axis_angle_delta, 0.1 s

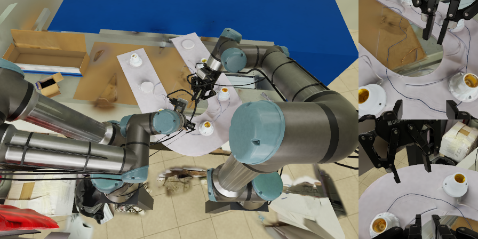R 366 -32 162, -37 35 -86, 70 72 -1, 18. L 271 25 127, 46 -18 -87, -37 -93 0, 66. Camera -144 39 942, 46 0 -89, 5 -100 2

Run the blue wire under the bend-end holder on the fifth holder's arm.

right position: 1.5 1.6 -0.6; rotation: 0.00 0.00 1.00 3.6; gripper: 1.8
left position: 0.6 1.5 0.1; rotation: -0.09 -0.02 1.00 5.0; gripper: 6.6
